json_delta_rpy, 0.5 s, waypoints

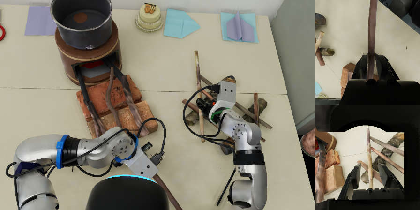R 414 -189 94, 71 27 -65, 7 -95 -31, 42. L 213 -14 82, -2 -39 -92, -70 67 -27, 16. Camera 6 -10 847, 45 -4 -89, 6 -100 7

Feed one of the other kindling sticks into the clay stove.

{"right": {"position": {"x": 0.1, "y": 0.3, "z": -0.1}, "rotation": {"roll": 0.1, "pitch": 0.0, "yaw": 0.0}, "grip": 0.53}, "left": {"position": {"x": -15.7, "y": -9.5, "z": 1.2}, "rotation": {"roll": 0.3, "pitch": -0.5, "yaw": 0.8}, "grip": 0.00}}
